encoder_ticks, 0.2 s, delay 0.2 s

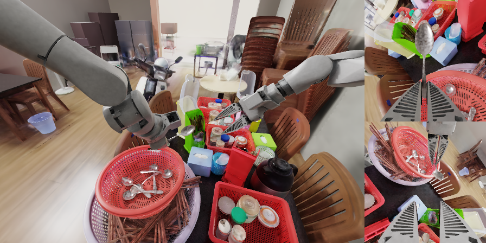R joints 78 -61 -147 -94 32 31 41, 547 -134 373, 18 65 -74, 73 42 54, 56. L joints -86 34 146 -136 -111 27 36, 514 98 305, 57 -13 -81, -76 -46 -46, 12. Base. Camera 53 25 746, 81 1 -58, 1 -100 1
2936,1353,381,978,2410,2400,2512,56,1065,2439,3713,501,789,2350,2452,12,0,0,2048

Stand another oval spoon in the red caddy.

2919,1346,385,978,2423,2413,2493,58,1081,2427,3713,491,843,2329,2478,0,0,0,2048
